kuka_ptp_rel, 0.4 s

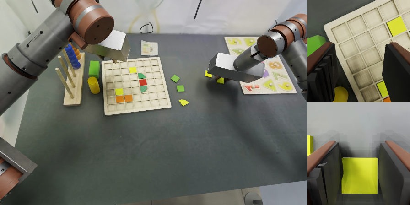R joints -52 90 72 -74 -3 94 45, 586 -174 17, 35 -11 -93, -30 -95 -1, 25. L joints -128 -82 128 -92 -19 97 -33, 604 227 110, 35 -12 -93, -34 -94 0, 32. Camera 205 163 564, 46 -12 -88, -8 -99 9

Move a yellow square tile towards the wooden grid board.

R: PTP_REL {A1 1.77, A2 -0.16, A3 0.21, A4 -3.08, A5 0.56, A6 4.82, A7 -0.66}
R: GRIP(20.9)
L: GRIP(31.1)
